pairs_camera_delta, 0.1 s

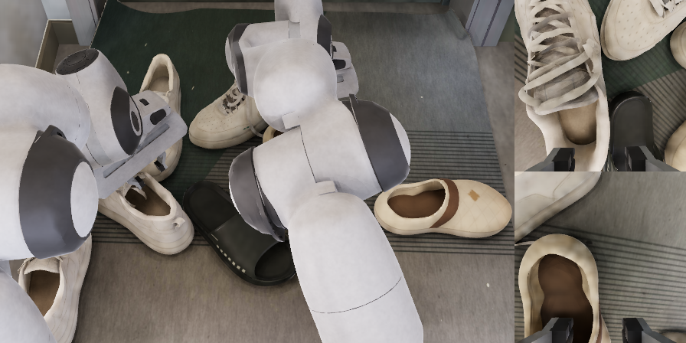R 106 -118 1302, 13 74 66, 98 -17 -1, 36. L -197 4 1173, 26 60 76, 74 -63 25, 37. Camera 1133, 0 -57 -82

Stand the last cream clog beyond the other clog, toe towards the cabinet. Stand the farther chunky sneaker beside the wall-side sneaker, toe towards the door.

R: position x=-3 y=-1 z=+2 rotation rx=-1.0 ry=-2.0 rz=-1.0 grip=+2 | L: position x=+5 y=-3 z=+4 rotation rx=-0.1 ry=-0.1 rz=-0.9 grip=+1
